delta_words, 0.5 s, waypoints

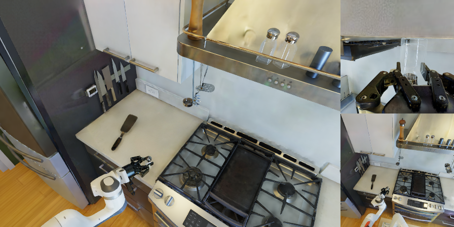R -117 1103 721, 81 11 58, -58 0 81, 47. Camera 1164, 0 70 71, 100 0 0

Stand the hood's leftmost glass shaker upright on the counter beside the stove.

R away 1 tipaway 0 open 33
